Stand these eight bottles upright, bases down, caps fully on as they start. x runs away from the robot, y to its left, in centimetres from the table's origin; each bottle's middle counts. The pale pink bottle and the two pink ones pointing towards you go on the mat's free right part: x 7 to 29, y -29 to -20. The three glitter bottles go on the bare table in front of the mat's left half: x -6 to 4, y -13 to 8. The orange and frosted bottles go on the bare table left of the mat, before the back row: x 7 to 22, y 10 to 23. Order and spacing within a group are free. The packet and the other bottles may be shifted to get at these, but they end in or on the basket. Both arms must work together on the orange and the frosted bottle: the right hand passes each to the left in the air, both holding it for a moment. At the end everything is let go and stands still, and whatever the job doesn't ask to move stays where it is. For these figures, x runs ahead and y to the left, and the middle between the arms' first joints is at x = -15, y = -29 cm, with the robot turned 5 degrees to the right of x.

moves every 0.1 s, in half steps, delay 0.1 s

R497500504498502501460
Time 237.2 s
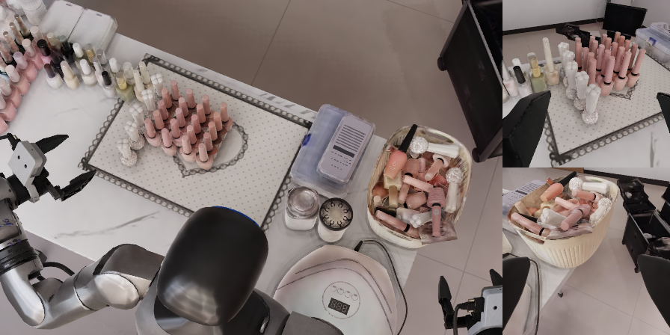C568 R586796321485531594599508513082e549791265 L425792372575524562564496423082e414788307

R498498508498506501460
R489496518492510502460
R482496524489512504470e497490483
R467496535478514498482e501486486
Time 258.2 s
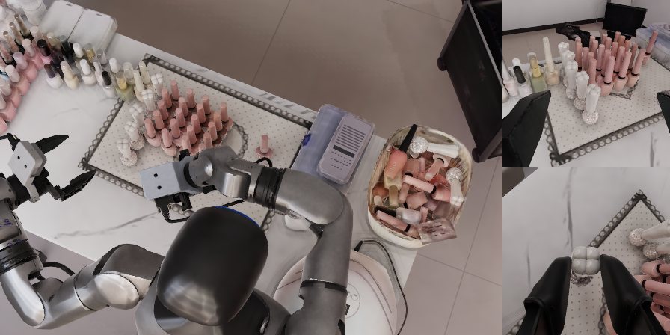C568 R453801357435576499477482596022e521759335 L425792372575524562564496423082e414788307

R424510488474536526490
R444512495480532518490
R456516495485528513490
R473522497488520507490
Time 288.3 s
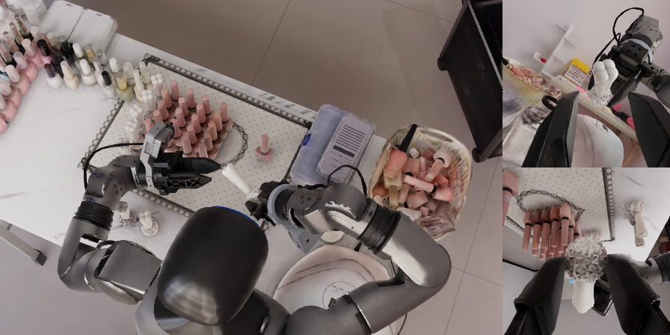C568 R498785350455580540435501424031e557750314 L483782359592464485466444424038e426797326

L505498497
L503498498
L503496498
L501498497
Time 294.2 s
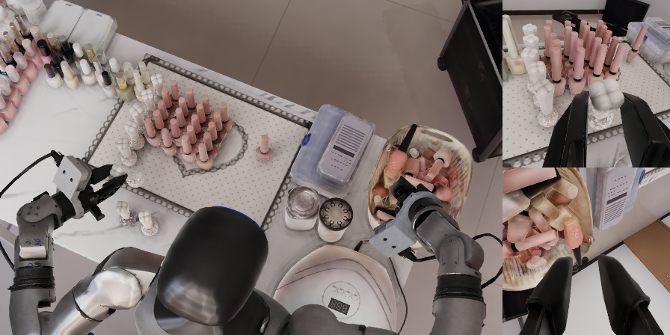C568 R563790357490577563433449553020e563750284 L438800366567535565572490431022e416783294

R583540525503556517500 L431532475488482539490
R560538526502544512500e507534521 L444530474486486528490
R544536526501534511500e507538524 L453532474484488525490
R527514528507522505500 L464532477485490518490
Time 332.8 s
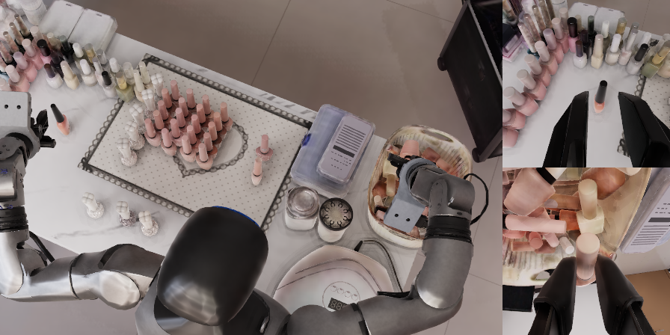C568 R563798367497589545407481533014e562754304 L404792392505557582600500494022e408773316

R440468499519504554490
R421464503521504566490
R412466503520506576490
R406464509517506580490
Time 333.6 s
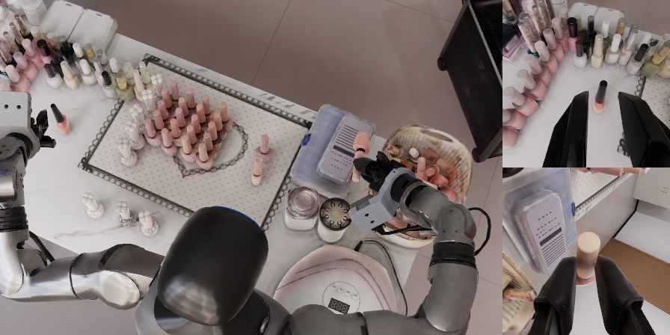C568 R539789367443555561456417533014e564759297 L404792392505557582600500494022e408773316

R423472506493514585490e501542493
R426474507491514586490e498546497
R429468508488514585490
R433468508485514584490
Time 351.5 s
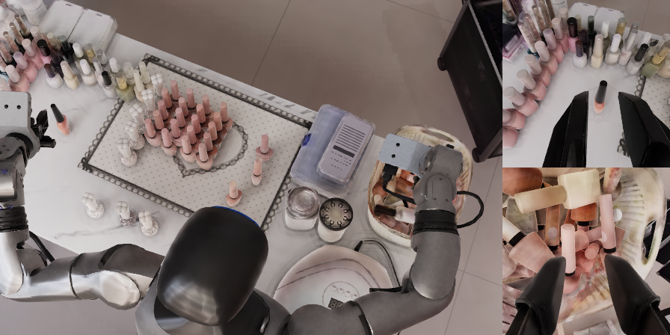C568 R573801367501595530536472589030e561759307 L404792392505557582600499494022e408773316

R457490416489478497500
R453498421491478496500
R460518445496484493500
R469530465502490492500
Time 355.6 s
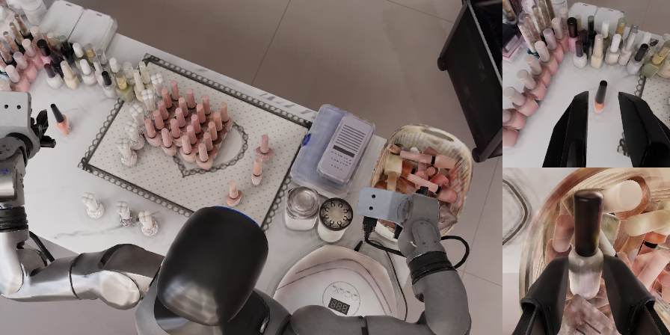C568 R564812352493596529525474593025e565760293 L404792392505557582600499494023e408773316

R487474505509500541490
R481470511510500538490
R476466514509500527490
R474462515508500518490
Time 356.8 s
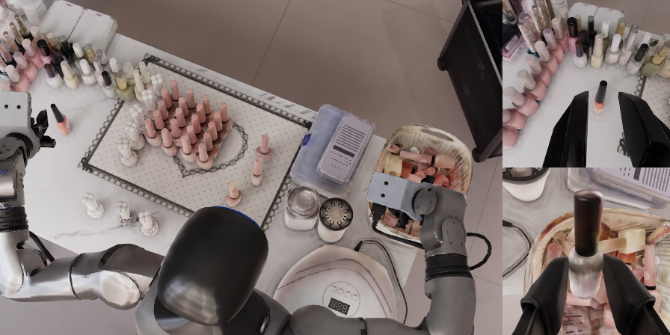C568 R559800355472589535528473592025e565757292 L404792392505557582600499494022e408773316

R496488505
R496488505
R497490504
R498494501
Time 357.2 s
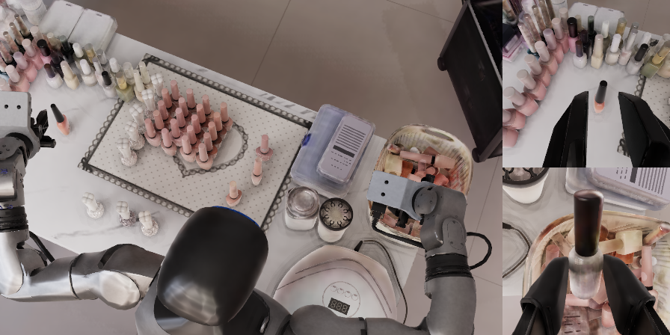C568 R558799356471588536529472592025e565757292 L404792392505557582600499494023e408773316

hold
hold
hold
hold
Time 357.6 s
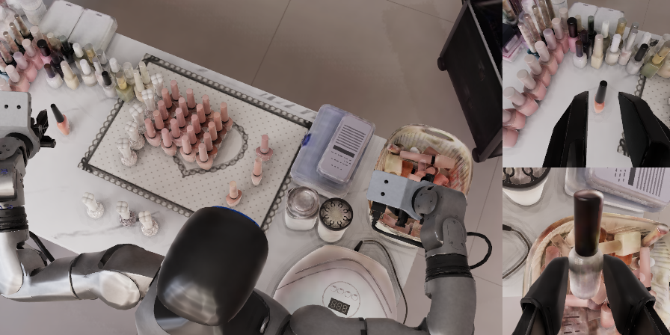C568 R558799356471588537529472591025e565756292 L404792392505557582600499494023e408773316

R493496504501498502490 L509500500502504499507
R483492507503496505490 L517500497503508496507
R458484515505492513490 L543500494506516490500
R436478520507488521490 L562500492507524484500
R408474529506486531490 L592498487511534478500
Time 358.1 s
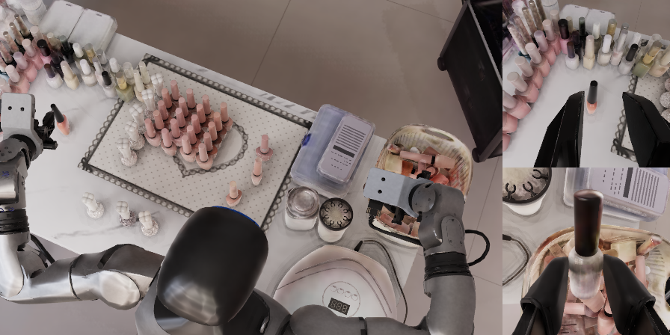C568 R553796358464585538527471592025e565757294 L409792391513555583599495487029e408775315

R392474533505484538490 L608496483513542474500
R382478535501486543490 L619494479512546473500
R382484532498488545490 L622490477515546473500
R383488529495490544490 L622490472513546474500
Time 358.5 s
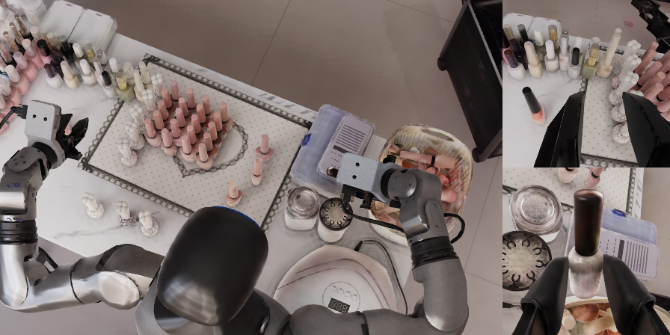C568 R533793364441573535525476594025e563761301 L428791388541545580591483463029e410779312

R387492527492494543490 L622490468513546474500
R401494524491496537490e477542549 L623490465512548477500
R413496521490498531490e476540543 L623490461513546479500
R442496515493502520490 L622488459513546481500
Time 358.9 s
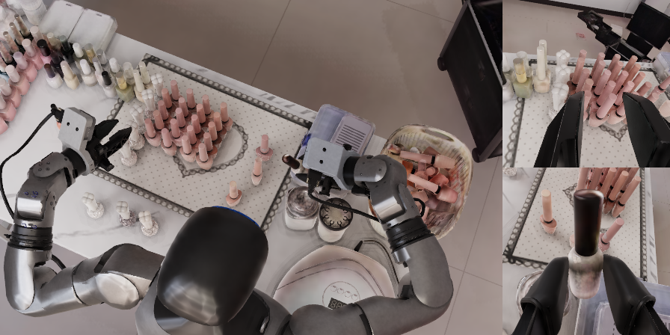C568 R514792368424558529526487596025e560766309 L448789383566531569575475439029e412784312

R465498511493502513490 L620486456513546481500
R481500504497500506490 L619486451513548483500
R487500501 L618486449513546483500
R496498500 L617486448514546488500
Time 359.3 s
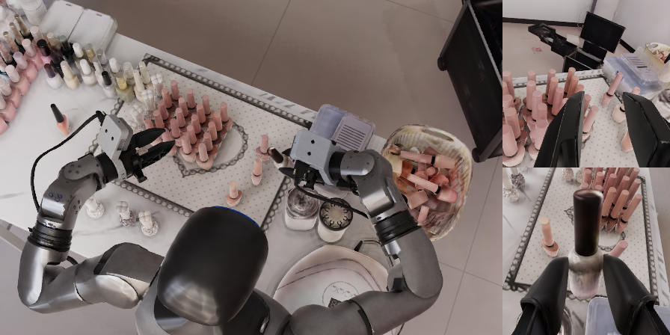C568 R510792369422555529528491596025e558769312 L468786376584518551554475419029e415788316

R495500498 L617486448515544489500
R495498498 L612490451516540491500
R495498498 L608492455516536491500
R495498498 L593496470513524495500
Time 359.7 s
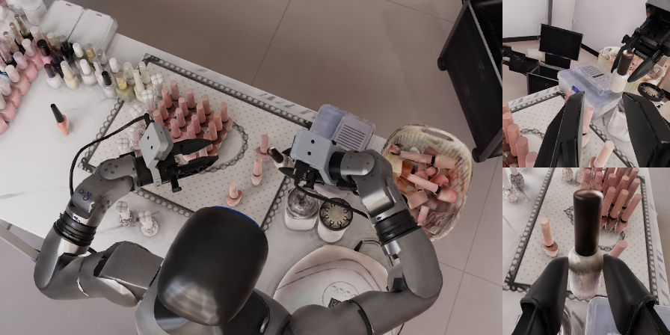C568 R510792369422555528528491596025e558769312 L487783368595508530531482407029e420793322

R495498498 L581502482510516497500
R497500499 L557504491504510500500
L541504495502506499500
L523506496
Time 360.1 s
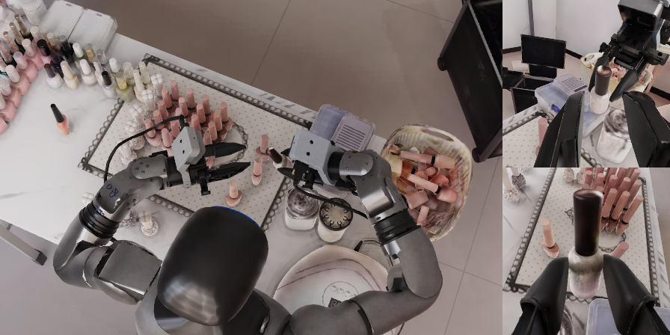C568 R510792369421555528528491596025e558769312 L497782367597506524525486404029e425795328

L513504495
L509500495
L507498496
L507498496
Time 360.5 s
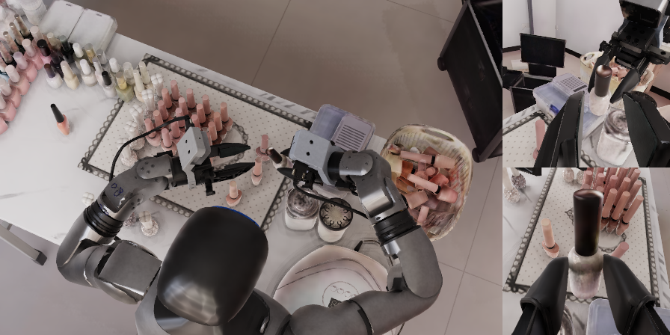C568 R510792369421555528528491596025e558769312 L498783367597506524525486404029e426796329

L506498494
L504498495
L503498498
L503498498
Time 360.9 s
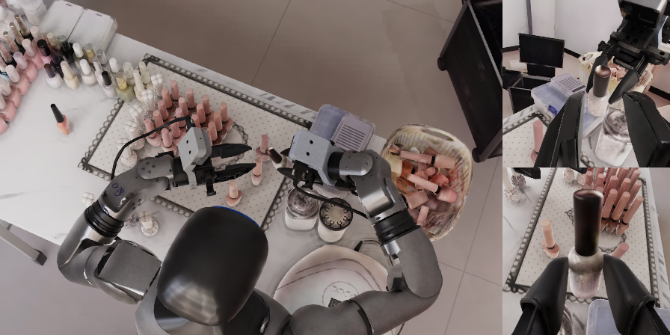C568 R510792369421555528527491596025e558769312 L499783367597506524524486404029e426796329

hold
hold
hold
L505500502
L511502503
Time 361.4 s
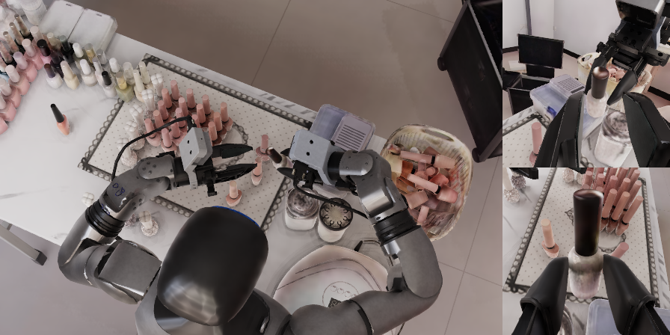C568 R510792369421555528528491596025e558769312 L499783366597505523524486404029e427796330

L523502508
L529506511
L531506510
L525510507
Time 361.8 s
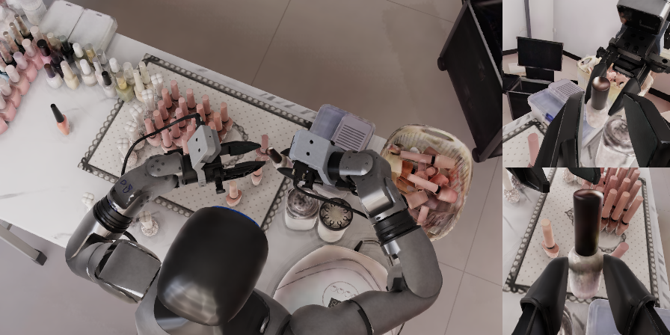C568 R510792369421555528528491596025e558769312 L504782368597505523523486404029e429797332

L519508505
L517506506
L512502505
L505502502
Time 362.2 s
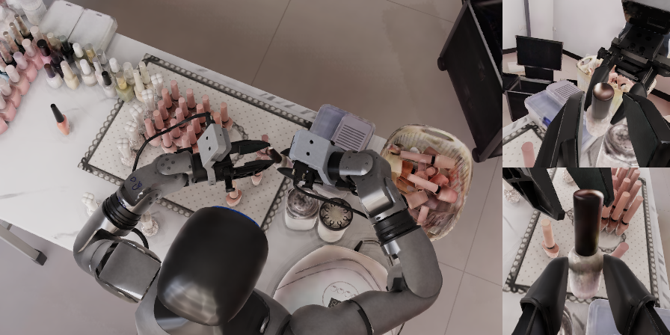C568 R510792369421555528528491596025e558769312 L507783368597505523524486404029e432797334

L501502502501500502471
L501500502501500502471
L500500500500500500484
L500500500500500500486
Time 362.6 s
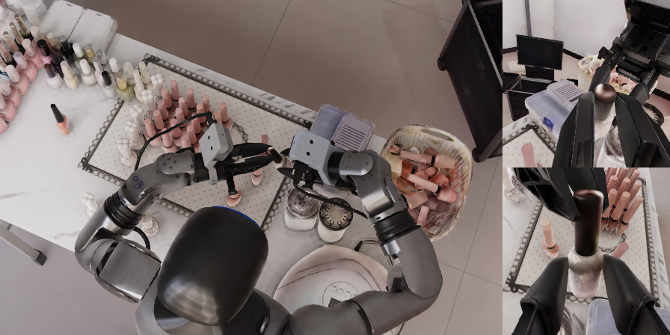C568 R510792369421555528528491596025e558769312 L507783369597506523524486404015e432797334

L500500500500500500486
L500500500500500500486
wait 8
R500500500500500500514
R500500500498500501514
R500500500498500501512
hold
hold
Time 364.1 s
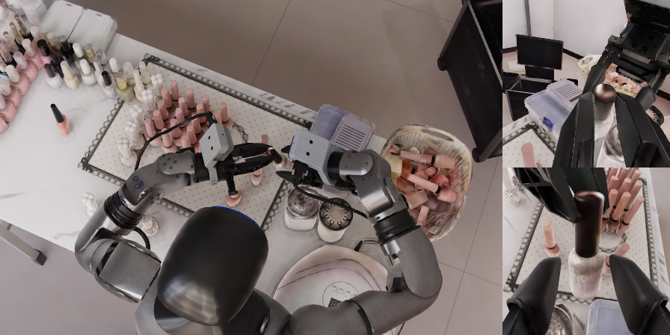C568 R510792369421555528527491596037e558769312 L507783369597506523524486404015e432797334

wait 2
R508492498
R515486494
R536474487
R551462480503502501500
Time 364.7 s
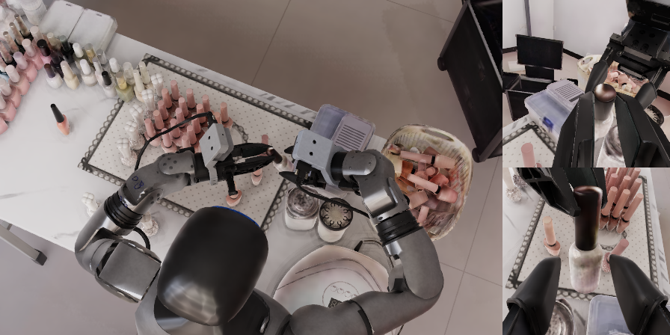C568 R513791368422555528528492596037e559767310 L507783369597506523524486404015e432798334

R559448478504504500500 L491500505501496497490
R559442478 L483498510501492497490
R539452483504500503500 L460494523499480494490
R525460491505500502500 L443488530500472491490
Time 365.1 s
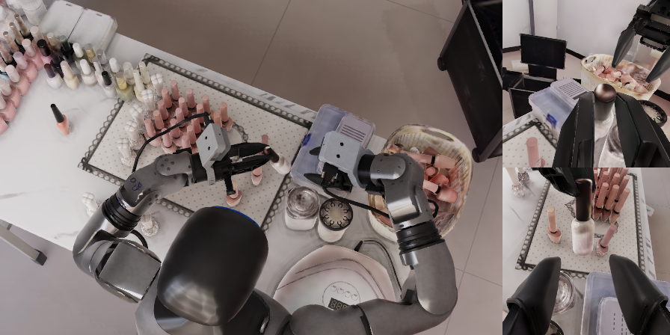C568 R523782365422556530529490595037e562763305 L504784370596506528529485405015e430798331

R511478496 L418484537501460490490
R506488499 L403480543506454490490
R502494499 L389476544508448493490
R502496499 L387476543509448495490
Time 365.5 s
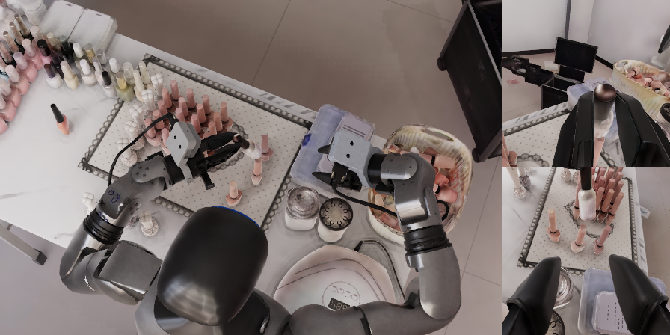C568 R524780364422555531529489595037e563762304 L491784377587504549549484414015e426798324

R502496499 L385478540509448500490
R503496501 L383482536508448502490
L381484533507446505490
L379486529506448506490
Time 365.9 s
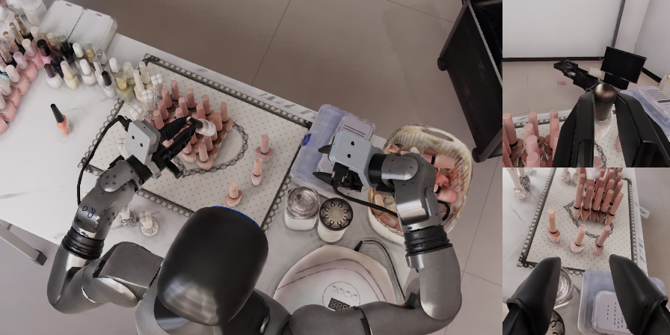C568 R524780364422555531530488595037e563762304 L468782385564503577577489437015e422796314

L377488526504448507490
L375494522500448509490
L373508519494448510490
L373520514491450512490
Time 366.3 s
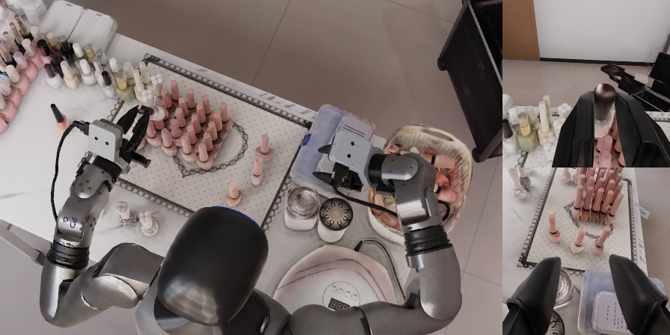C568 R524779364422555531529488595037e563762304 L447781389538505593593494463015e420795309

L375534511484452512490
L376544508477452513490e486482483
L380558503471454510490e484480488
L385564500467458507490
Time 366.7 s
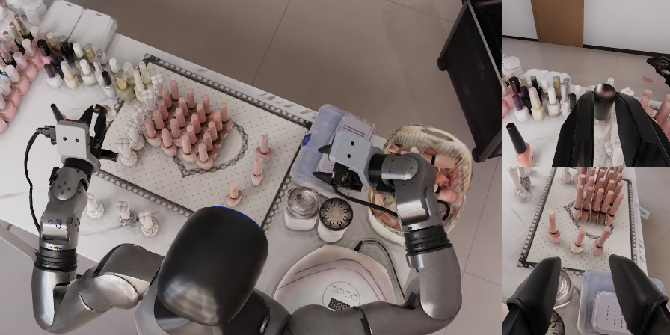C568 R524779364422555531529488595037e563762304 L427788391510517598599498490015e419793306

L398568498470462503490
L404566497470466503490
L418560498475470500490
L431554500478474501490
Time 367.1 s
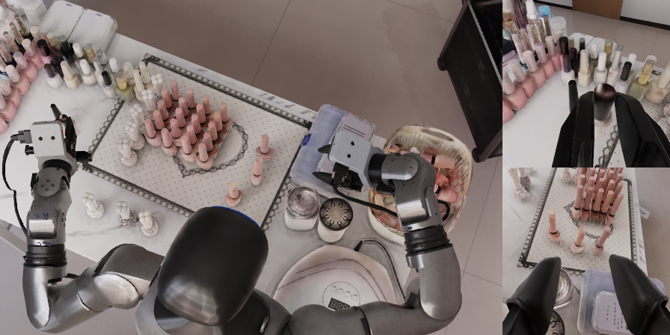C568 R524779364422555531529488595037e563762304 L411799391491535593599499510015e417791307

L445548501482478501490
L457546501482482501490
L470542501487488501490
L479540500487492501490
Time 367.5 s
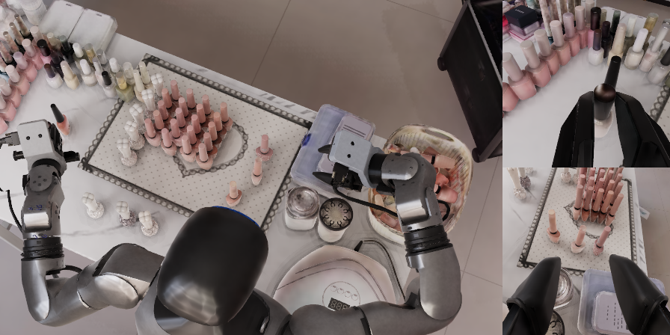C568 R524779364422555531529488595037e563762304 L404807392481543588598499521015e417791310

L486534499491496500490
L490530499494498501490
L492520498
L496518497
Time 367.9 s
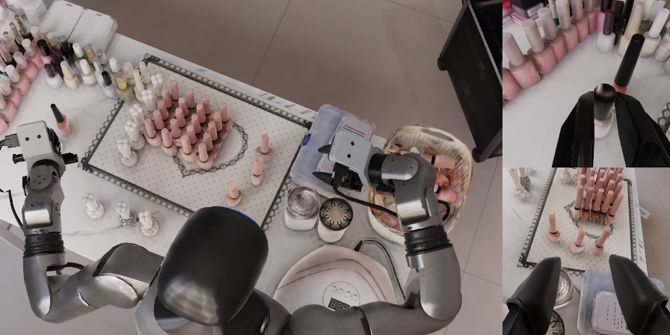C568 R524779364422555531529488595037e563762304 L402812392480547586597499523015e418792311

L496516497
L496514497
L496510497
L496506497
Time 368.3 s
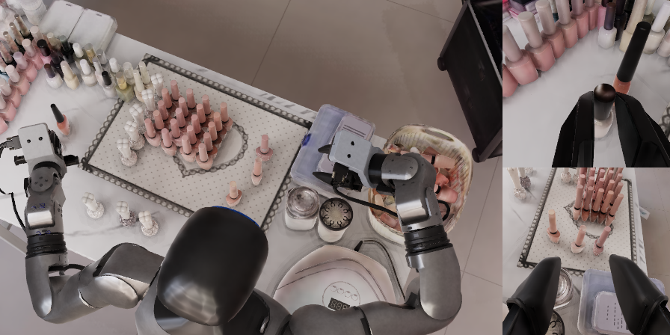C568 R524779364422555531529488595037e563762304 L402814392479546586597500523015e418793311

L497506495
L497506495
L497506495
L497506495
L497506495
L498504497
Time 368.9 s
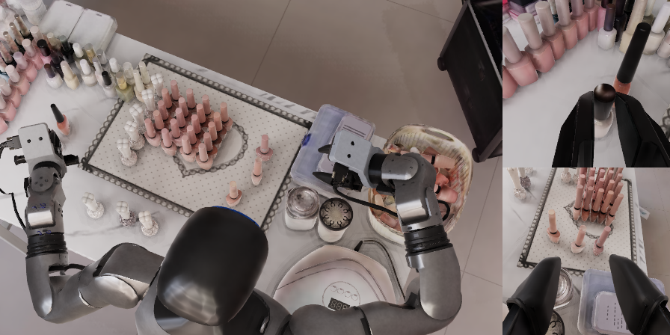C568 R524779364422555531529488595037e563762304 L402814393479546587597500523015e418793311

L499504498
hold
hold
L499504498
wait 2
L500500500
L500500500500500500514
L500500500500500500514
L501498502500500500511
L500490504
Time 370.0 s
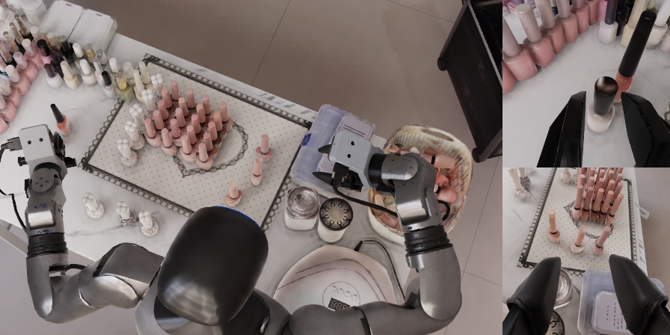C568 R524779364422555531529488595037e563762304 L402816392480548585597499524028e418793311

L500490504
L500490504
L500492504
L499494503
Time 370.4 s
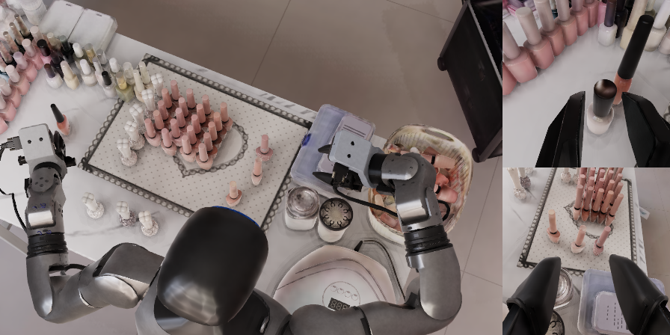C568 R524779364422555531529488595037e563762304 L402815392480547586597500523028e418793311

hold
L500494496
L501490493
L505482481
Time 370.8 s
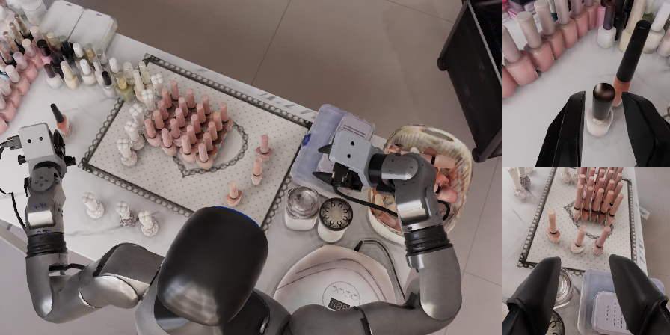C568 R524779364422555531529488595037e563762304 L403814392480546587597500523028e418792310

L507480471
L508460461503502498500
L509446458506502499500
L503438461510500501500
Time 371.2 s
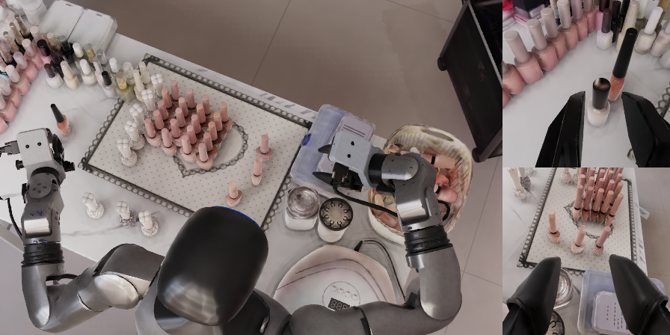C568 R524779364422555531529488595037e563762304 L403807386480545587598500522028e417791305

L498442464509500504500
L493460472507498505500
L493474479505498504500
L496490489
